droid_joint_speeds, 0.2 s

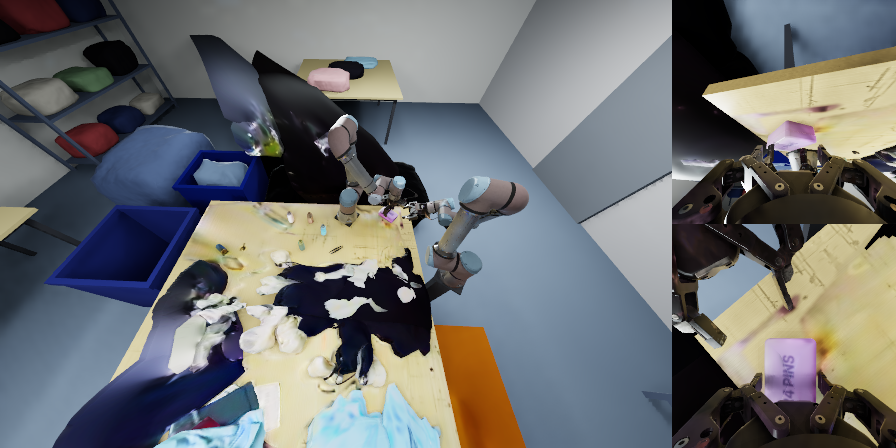R joints 192 -103 149 -137 -90 200, -190 -147 40, -1 0 -100, 99 -12 -1, 88. L joints -72 -75 141 -152 -34 -95, -224 -61 70, 30 -77 -56, 93 36 0, 88. Camera 751 66 1152, -46 -34 -82, -59 80 0

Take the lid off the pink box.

[-0.01, 0.06, 0.03, -0.09, 0.00, -0.01, 0.00, 0.00, 0.00, 0.00, 0.00, 0.00, 0.00, 0.00]
